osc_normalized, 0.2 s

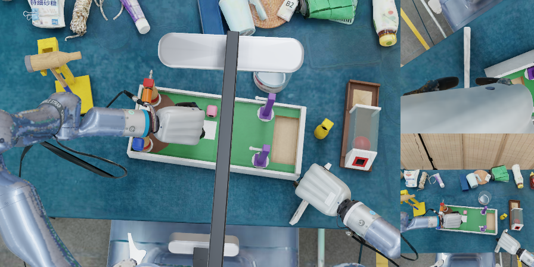R 244 -248 89, 8 -4 -100, 50 87 0, 27, tips -6 96 116, -22 116 143, -25 79 89, -39 79 74, -58 82 68. L 380 66 133, 26 4 -96, -12 -99 -7, 43, tips 4 91 126, 24 126 146, 24 77 86, 39 75 74, 56 75 66. Camera 32 7 1244, 28 2 -96, 6 -100 0

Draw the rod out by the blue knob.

[-0.007, 0.000, -0.002, -0.002, 0.007, 0.004, 0.35, 0.000, 0.000, 0.000, 0.000, 0.000, 0.000, 0.000, 0.000, 0.000, 0.000, 0.000, 0.000, 0.000, 0.000, 0.000, -0.149, 0.238, 0.131, -0.011, 0.193, 0.034, 0.01, 0.000, 0.000, 0.000, 0.000, 0.000, 0.000, 0.000, 0.000, 0.000, 0.000, 0.000, 0.000, 0.000, 0.000, 0.000]
